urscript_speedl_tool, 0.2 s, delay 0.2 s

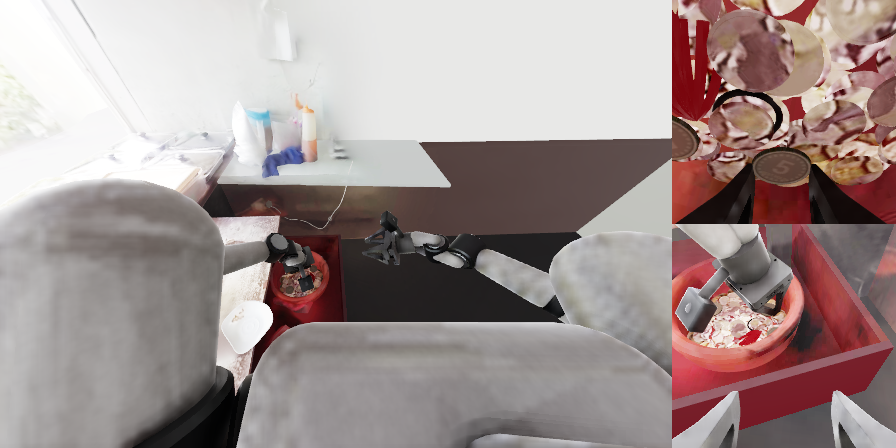R 96 477 371, -87 44 22, 25 1 97, 45. L -139 645 407, -12 96 27, -91 0 -41, 27. Base. Camera 513, 0 71 70, 100 0 0

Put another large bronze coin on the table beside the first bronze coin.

speedl(in_tool([0.000, 0.000, 0.000, 0.00, 0.00, 0.00]), a=5) # right
rq_move(124) # right
speedl(in_tool([-0.010, -0.031, -0.101, 0.04, 0.02, 0.03]), a=5) # left
rq_move(192) # left
set_base([0.000, 0.000, 0.00])
